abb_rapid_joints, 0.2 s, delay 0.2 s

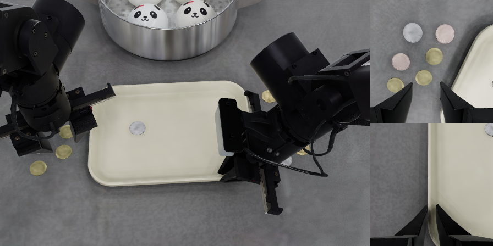R joints 32 102 55 -23 -26 -53, 267 -51 21, 1 52 -85, 100 -3 0, 10. L joints -22 106 71 -48 -3 -42, 330 175 31, 9 -1 -100, 34 -94 4, 33. Camera -33 31 620, 54 -4 -84, -8 -100 0
T_ROB_R: MoveAbsJ [32.5,102.4,54.7,-22.6,-25.9,-52.8], vmax, fine, tool0;
T_ROB_R: g_MoveTo 9.5;
T_ROB_L: MoveAbsJ [-21.9,106.4,71.4,-48.4,-2.6,-41.5], vmax, fine, tool0;
T_ROB_L: g_MoveTo 32.8;

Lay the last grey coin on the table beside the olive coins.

T_ROB_R: g_MoveTo 2.6;
T_ROB_L: MoveAbsJ [-30.4,114.6,90.8,-60.3,-3.5,-50.4], vmax, fine, tool0;
T_ROB_L: g_MoveTo 31.5;
